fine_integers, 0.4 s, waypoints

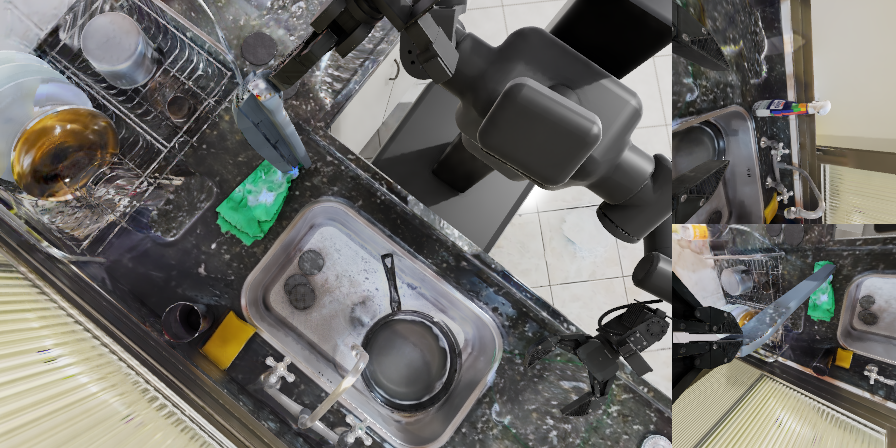R 273 -328 534, 56 -38 -74, 83 25 50, 9. L 373 333 162, 93 -25 -25, -26 -96 0, 108. Camera 445 -106 1141, -10 -8 -99, -61 79 0
27266,-32846,53398,15767,18194,1106,916,37254,33269,16158,23411,-3141,18166,10800

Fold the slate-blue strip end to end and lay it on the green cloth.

31181,-33268,51633,15684,18196,969,0,37255,33269,16157,23411,-3141,18166,10800
